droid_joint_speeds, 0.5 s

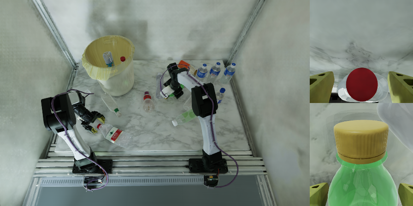R joints 22 134 107 -52 0 -111, 469 -144 29, 18 5 -98, 74 65 17, 77. L joints 18 109 60 -65 21 -40, 226 307 23, -27 -46 -85, 88 -48 -1, 59. Camera -168 -10 963, 51 -2 -86, -1 -100 1

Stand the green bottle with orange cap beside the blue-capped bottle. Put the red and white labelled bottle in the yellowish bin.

[0.00, 0.00, 0.00, 0.00, 0.00, 0.00, 0.21, 0.00, 0.00, 0.00, 0.00, 0.00, 0.00, 0.41]
